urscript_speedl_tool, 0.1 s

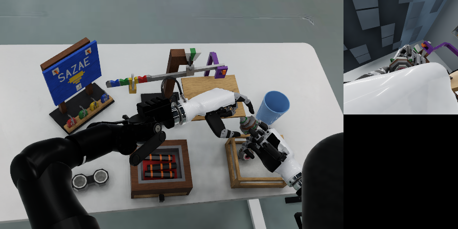R 275 663 375, -63 -63 46, 7 54 84, 43, tips -45 116 186, -46 178 203, -49 123 148, -68 130 137, -88 137 128. L 260 659 378, 86 24 -44, 50 -36 79, 57, tips 35 102 189, 37 191 199, 43 125 148, 65 130 140, 85 134 133. Camera 850, 11 86 51, 99 -13 0

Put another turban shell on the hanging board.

speedl(in_tool([0.000, 0.000, 0.000, 0.00, 0.00, 0.00]), a=5) # right
rq_move(255) # right
set_thumb([0.000, 0.000, 0.000]) # right
set_index([0.000, 0.000, 0.000]) # right
set_middle([0.000, 0.000, 0.000]) # right
set_ring([0.000, 0.000, 0.000]) # right
set_little([0.000, 0.000, 0.000]) # right
speedl(in_tool([0.003, -0.003, -0.073, 0.00, 0.00, 0.00]), a=5) # left
rq_move(87) # left
set_thumb([0.000, 0.000, 0.000]) # left
set_index([0.000, 0.000, 0.000]) # left
set_middle([0.000, 0.000, 0.000]) # left
set_ring([0.000, 0.000, 0.000]) # left
set_little([0.000, 0.000, 0.000]) # left
